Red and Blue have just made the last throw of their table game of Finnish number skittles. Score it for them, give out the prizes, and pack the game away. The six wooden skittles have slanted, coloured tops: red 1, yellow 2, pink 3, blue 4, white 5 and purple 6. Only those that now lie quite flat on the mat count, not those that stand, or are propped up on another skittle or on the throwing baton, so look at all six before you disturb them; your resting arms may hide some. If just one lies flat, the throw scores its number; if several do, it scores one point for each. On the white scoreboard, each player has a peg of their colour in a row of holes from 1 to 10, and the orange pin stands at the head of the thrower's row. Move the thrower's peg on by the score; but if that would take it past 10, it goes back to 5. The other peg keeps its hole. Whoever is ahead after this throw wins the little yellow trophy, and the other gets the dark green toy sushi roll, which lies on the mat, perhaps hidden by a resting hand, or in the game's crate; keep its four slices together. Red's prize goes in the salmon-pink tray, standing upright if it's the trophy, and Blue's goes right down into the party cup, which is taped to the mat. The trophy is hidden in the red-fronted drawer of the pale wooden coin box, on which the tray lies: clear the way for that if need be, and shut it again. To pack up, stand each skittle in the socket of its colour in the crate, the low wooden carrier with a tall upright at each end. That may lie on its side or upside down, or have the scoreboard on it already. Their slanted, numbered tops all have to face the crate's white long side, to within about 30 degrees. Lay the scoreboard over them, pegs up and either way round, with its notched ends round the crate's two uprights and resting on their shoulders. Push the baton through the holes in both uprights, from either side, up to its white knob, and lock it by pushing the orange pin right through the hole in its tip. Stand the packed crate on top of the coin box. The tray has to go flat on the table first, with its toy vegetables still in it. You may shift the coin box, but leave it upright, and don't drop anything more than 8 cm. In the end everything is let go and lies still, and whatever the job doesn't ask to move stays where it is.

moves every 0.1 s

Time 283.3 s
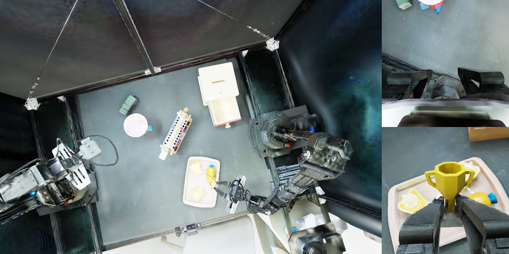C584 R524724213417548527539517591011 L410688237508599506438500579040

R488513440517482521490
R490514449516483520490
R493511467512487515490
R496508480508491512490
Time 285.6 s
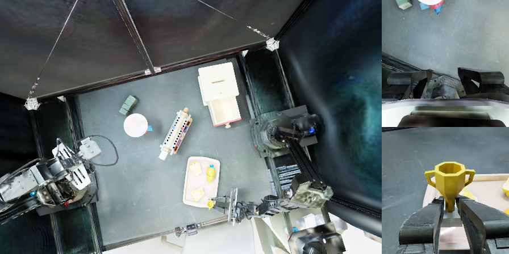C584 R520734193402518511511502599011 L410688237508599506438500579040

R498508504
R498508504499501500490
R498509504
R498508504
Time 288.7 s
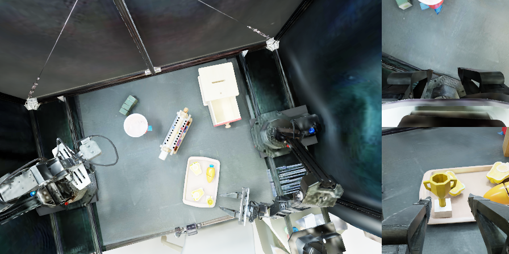C584 R532731196403518518519506598039 L410688237508599506438500579040

R514490553490526488500
R515497566489528487500
R514502572490528486500
R512506575490527486500
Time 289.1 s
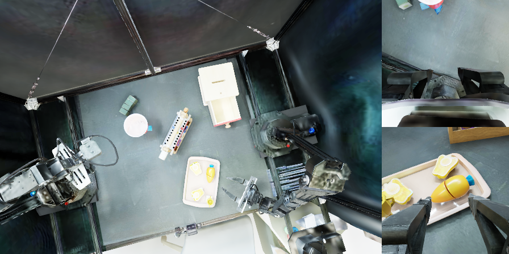C584 R536729217417536543550513586039 L410688237508599506438500579040

R512507576490527487500
R511509576490527487500
R511510575491526487500
R510511575491526487500
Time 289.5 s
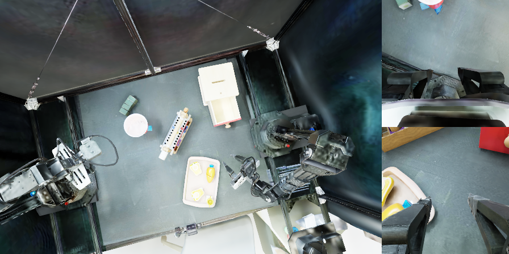C584 R540731243440553560576514563039 L410688237508599506438500579040

R511512574491526486500
R509513569491525487500
R508513564492523488500
R505511548494519490500
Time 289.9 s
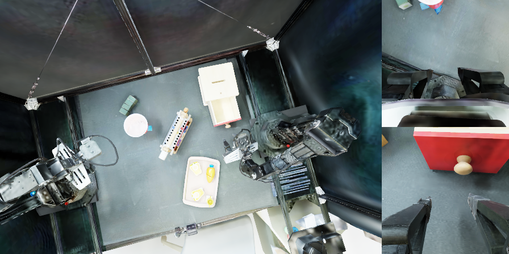C584 R542734266468567567593508537039 L410688237508599506438500579040

R503510535495515491500
R502507518497508494500
R501505507499503497500
R500503501
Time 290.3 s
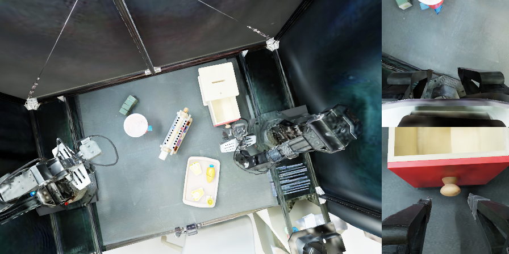C584 R542736273478571567596505526039 L410688237508599506438500579040

R501503499
R501503500
R501503500
R501502500
hold
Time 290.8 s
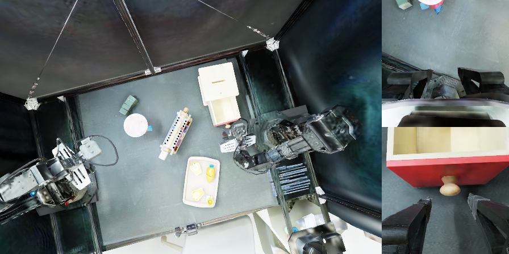C584 R542736273479571567596504527039 L410688237508599506438500579040

hold
hold
hold
hold
R497504510501501498500
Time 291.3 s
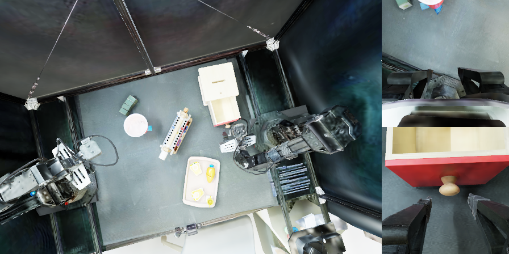C584 R543736273479571567596503527039 L410688237508599506438500579040

R493507519502503497500
R491505529501503498500
R491501533
R491498534
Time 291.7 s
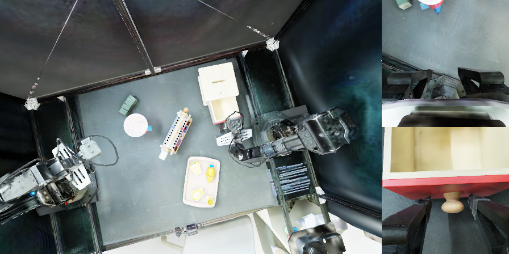C584 R540738281482571568597500526039 L410688237508599506438500579040

R492497535
R492497535
R492497535
R495498524
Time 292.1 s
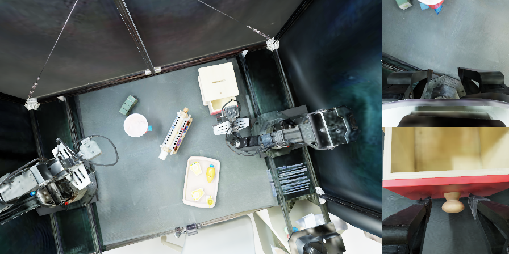C584 R537738292483571568597500525039 L410688237508599506438500579040

R495498521
R495498520
R495497522
R498498516
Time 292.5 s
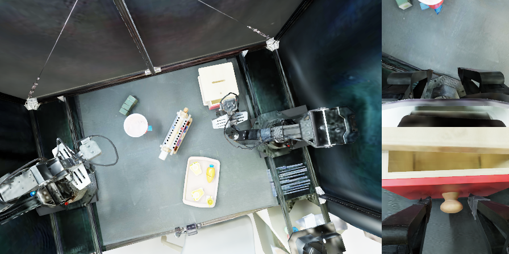C584 R536737298483571568597499525040 L410688237508599506438500579040

R497497513
R496497512
R495497512
R495497512
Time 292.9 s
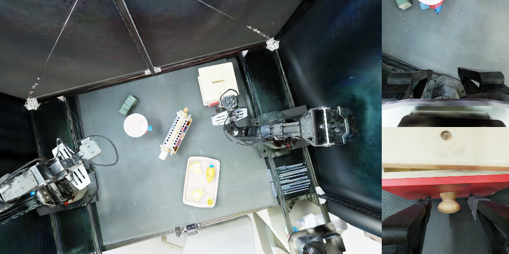C584 R535737302483571568597499526040 L410688237508599506438500579040

R494497511
R494497511
R494497511
R495497508
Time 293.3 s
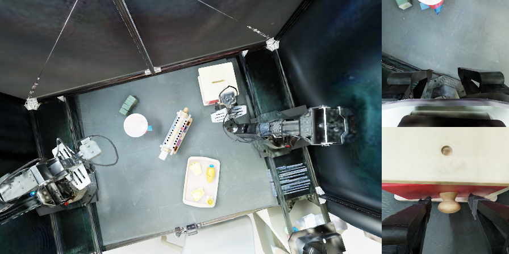C584 R534737304483571568597499526040 L410688237508599506438500579040

R496497505
R497497503
R497497503
R497497503
R497497503
R496497502
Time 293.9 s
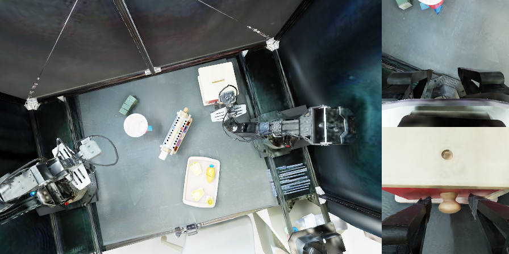C584 R534737305483571568597500525040 L410688237508599506438500579040

R498497501
R499498501
hold
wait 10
R502493492500499501500
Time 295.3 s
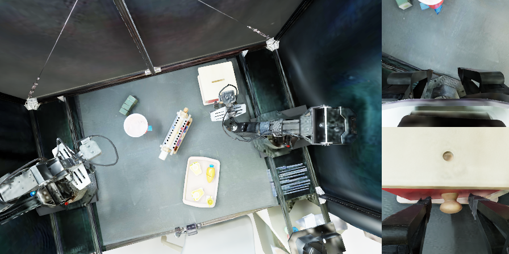C584 R534736305482571568597501525040 L410688237508599506438500579040

R504486485499498501500
R505481478498497502500
R507480475497496502500
R503479473493501502500
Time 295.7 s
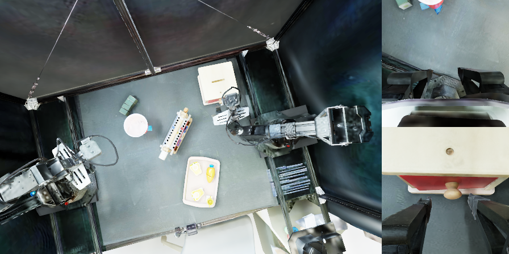C584 R534729299478572566596505527040 L410688237508599506438500579040

R498478472489506502500
R478473469484512502500
R463469466480515502500
R451469464478516502500
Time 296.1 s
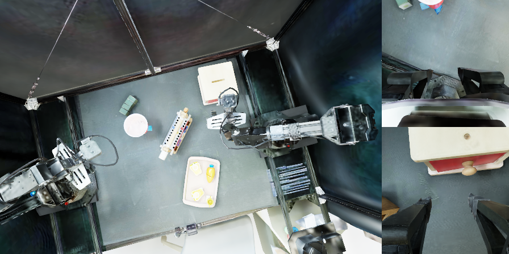C584 R526718289484583554599511512040 L410688237508599506438500579040

R447470464478517502500
R444471467478517502500
R443472468478517502500
R441474468477517503500
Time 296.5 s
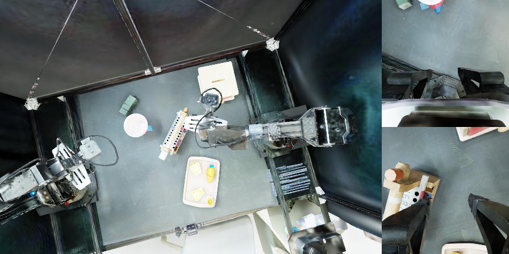C584 R507708278491594533598514488040 L410688237508599506438500579040

R440475468477518503500
R443481470477517503500
R447485472478517503500
R461495480481514503500
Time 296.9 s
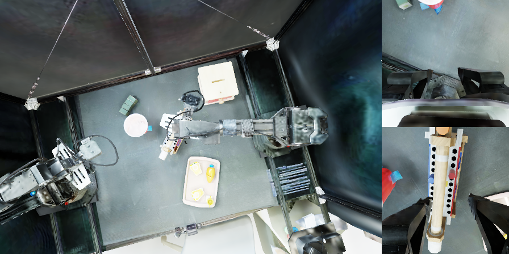C584 R488702269493599510593510465040 L410688237508599506438500579040

R474501485485512503500
R487503491491507502500
R493500494495503502500
R496498495
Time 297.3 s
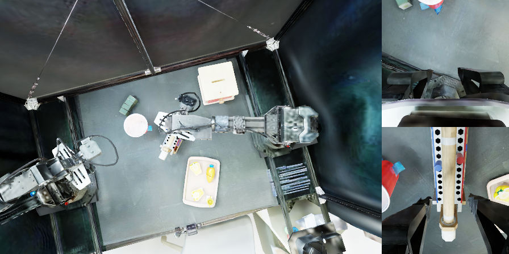C584 R484703267493600501590507457040 L410688237508599506438500579040

R497498496
R497498497
R497498497
R498498497
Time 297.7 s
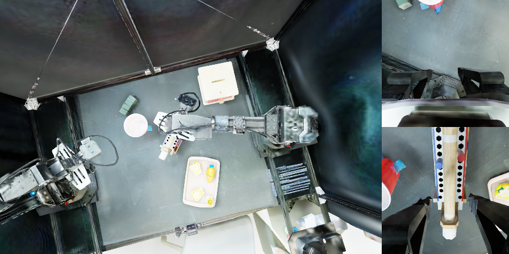C584 R484703267492600500590507456040 L410688237508599506438500579040

R499499498
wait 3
R500510500501500498500
R500520500501500496500
R500529500501500494500
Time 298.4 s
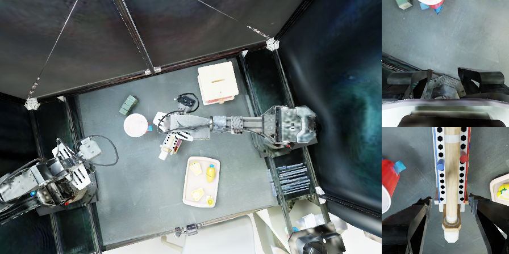C584 R483705267493600500589506456040 L410688237508599506438500579040

R502533499500499493500
R504531499500499493500
R505529499500499494500
R505519499500499495500
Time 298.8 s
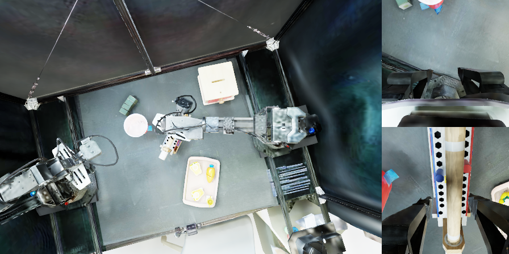C584 R482713267498600500589502455040 L410688237508599506438500579040

R505512499500499497500
R504507498
R505505498
R505505498
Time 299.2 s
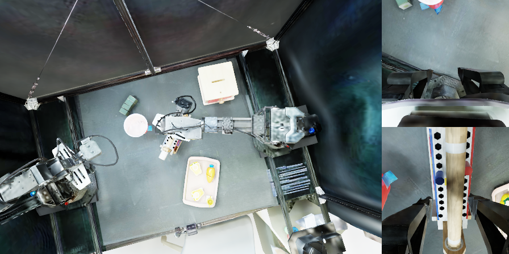C584 R483715267499600500589501455040 L410688237508599506438500579040

R505505498
R503503498
R502502499
hold
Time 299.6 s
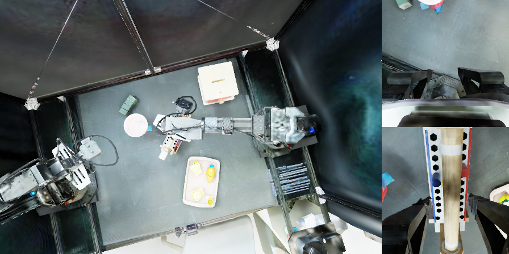C584 R484716267501600500590499456040 L410688237508599506438500579040

hold
hold
hold
R499499501500500500460
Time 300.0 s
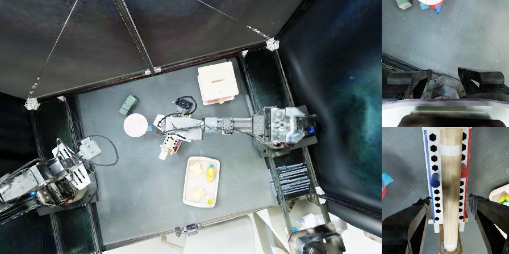C584 R484716267501600500590499456033 L410688237508599506438500579040

R500499501500500500460
R500500501500500500474
R500500501500501500485
R500500501500501500485
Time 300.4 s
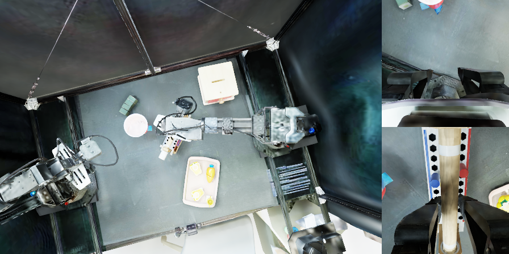C584 R484716267501600500590499456016 L410688237508599506438500579040

R500500501500501500485
R499491500
R499482500
R499474500
R496469501
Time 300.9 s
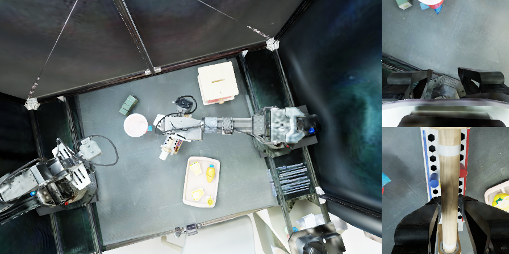C584 R485713267504600500590497456016 L410688237508599506438500579040

R499462505
R502455509500501503490
R508450516500502504490
R513446523501503505490
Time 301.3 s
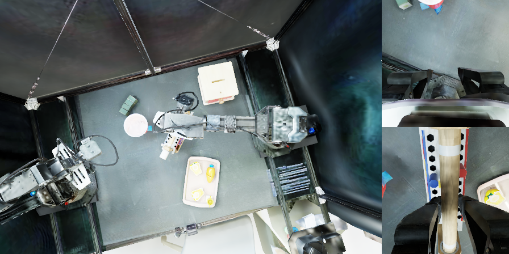C584 R487704269506600500590495456016 L410688237508599506438500579040

R518449529501503505490
R520452531501503505490
R521456533500503505490
R523458533501503504490
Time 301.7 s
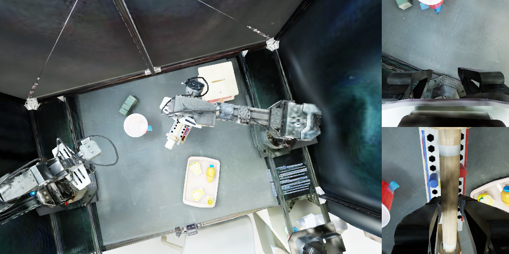C584 R494693279505600500588495454016 L410688237508599506438500579040

R524462532501502504490
R524465531501502504490
R517472523501502504490
R518476524501502504490
